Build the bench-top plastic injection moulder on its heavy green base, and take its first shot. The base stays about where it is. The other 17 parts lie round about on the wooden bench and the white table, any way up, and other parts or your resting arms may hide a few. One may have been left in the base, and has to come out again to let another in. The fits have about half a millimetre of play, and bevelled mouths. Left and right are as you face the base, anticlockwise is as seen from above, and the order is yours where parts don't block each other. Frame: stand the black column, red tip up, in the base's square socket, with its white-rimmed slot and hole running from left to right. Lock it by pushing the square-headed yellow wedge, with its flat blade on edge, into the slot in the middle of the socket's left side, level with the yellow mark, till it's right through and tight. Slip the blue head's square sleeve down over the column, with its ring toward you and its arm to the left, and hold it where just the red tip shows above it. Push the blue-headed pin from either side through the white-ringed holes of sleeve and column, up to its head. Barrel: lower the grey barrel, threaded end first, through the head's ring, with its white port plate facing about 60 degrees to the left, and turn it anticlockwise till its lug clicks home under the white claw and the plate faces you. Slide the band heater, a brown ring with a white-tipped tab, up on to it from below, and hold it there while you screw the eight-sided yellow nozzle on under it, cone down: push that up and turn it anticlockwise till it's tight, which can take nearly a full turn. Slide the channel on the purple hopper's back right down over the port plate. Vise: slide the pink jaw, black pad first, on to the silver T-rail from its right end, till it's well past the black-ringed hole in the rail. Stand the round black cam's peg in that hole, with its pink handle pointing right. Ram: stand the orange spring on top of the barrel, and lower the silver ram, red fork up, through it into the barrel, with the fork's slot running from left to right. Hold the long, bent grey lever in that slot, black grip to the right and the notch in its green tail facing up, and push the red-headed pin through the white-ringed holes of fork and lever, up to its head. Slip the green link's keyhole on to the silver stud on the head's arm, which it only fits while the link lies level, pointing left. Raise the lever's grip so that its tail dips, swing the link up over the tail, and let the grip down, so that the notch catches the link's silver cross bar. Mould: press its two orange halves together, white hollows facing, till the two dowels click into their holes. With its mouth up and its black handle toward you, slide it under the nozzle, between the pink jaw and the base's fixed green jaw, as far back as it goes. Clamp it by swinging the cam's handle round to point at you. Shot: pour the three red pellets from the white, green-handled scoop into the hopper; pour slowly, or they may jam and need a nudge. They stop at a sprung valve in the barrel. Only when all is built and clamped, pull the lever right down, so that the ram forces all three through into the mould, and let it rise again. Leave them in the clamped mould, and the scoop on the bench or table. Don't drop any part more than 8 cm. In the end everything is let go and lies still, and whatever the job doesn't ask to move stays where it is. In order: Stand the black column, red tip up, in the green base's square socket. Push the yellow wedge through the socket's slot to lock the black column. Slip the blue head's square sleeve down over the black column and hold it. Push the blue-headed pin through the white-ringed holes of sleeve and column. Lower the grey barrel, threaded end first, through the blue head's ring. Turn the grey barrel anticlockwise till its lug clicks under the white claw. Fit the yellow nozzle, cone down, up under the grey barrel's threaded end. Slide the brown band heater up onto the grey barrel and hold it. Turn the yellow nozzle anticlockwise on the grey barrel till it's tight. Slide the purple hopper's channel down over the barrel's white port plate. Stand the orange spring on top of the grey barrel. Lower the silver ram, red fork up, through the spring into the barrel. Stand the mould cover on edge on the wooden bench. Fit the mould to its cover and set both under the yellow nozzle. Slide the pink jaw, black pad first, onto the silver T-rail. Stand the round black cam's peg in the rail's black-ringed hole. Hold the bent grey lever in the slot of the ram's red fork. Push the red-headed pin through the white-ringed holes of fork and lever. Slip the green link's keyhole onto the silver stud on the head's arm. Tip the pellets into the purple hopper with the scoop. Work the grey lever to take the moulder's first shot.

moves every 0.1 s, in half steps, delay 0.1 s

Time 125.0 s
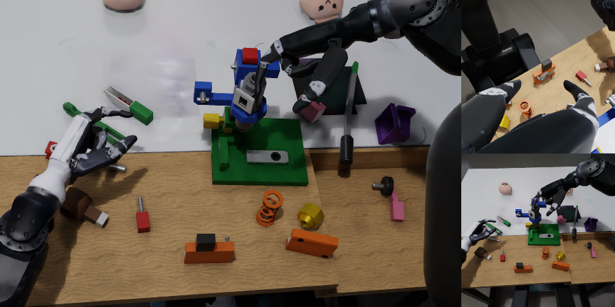C557 R537647363468561427410506544050e610613337 L482675368596502527474484595032e438677269

R530526467502488492500
R524530469508488492500
R522544459515480489500e524516495
R522542457512480491500e524520495
R518544461516480491500
